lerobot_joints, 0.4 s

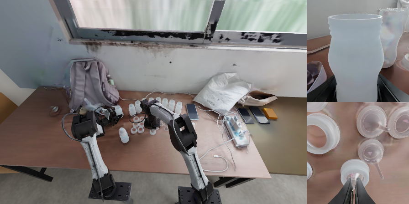R joints 36 132 110 -69 0 38, 356 32 36, -2 -1 -100, -2 -100 1, 7. L joints 27 138 59 64 68 13, 476 299 35, 74 -66 -9, -67 -75 0, 50. Camera -87 -3 799, 67 4 -74, 6 -100 0
{"right_j1.pos": 36.3, "right_j2.pos": 132.0, "right_j3.pos": 110.2, "right_j4.pos": -69.2, "right_j5.pos": -0.2, "right_j6.pos": 37.6, "right_grip.pos": 7, "left_j1.pos": 27.2, "left_j2.pos": 137.5, "left_j3.pos": 59.4, "left_j4.pos": 63.6, "left_j5.pos": 68.5, "left_j6.pos": 13.5, "left_grip.pos": 51}

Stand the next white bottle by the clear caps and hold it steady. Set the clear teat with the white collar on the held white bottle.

{"right_j1.pos": 36.3, "right_j2.pos": 131.4, "right_j3.pos": 113.1, "right_j4.pos": -73.1, "right_j5.pos": 0.1, "right_j6.pos": 37.6, "right_grip.pos": 2, "left_j1.pos": 27.0, "left_j2.pos": 132.6, "left_j3.pos": 58.2, "left_j4.pos": 59.9, "left_j5.pos": 68.3, "left_j6.pos": 13.9, "left_grip.pos": 8}
